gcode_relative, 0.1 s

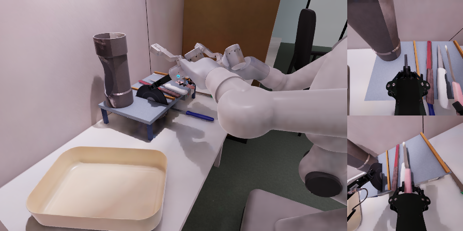R 601 -135 148, 80 -1 -60, -26 -91 -32, 24. L 711 11 167, 82 -4 -58, -5 -100 0, 6. Camera 257 703 541, 38 -76 -54, -89 -45 0

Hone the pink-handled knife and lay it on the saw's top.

T1 G91 G1 X10.1 Y-5.9 Z-1.9 A-3.4 B1.5 C0.2 S0.0
T2 G91 G1 X0.0 Y0.0 Z0.0 A0.0 B0.0 C0.0 S0.0
